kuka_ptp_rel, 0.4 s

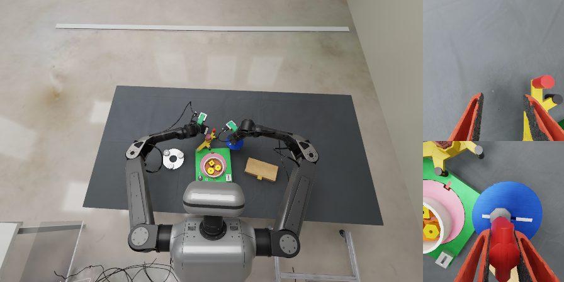R joints 41 153 -77 -9 -80 39, 492 -112 208, 19 13 -97, 62 -79 1, 22. L joints -31 160 -87 39 64 -56, 594 79 155, 53 -23 -82, -40 -92 -1, 40. Camera 78 5 1225, 37 1 -93, 3 -100 0

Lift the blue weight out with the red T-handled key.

R: PTP_REL {A1 -8.01, A2 -2.66, A3 -4.31, A4 -7.09, A5 2.37, A6 -0.48}
R: GRIP(0.0)
L: GRIP(40.4)
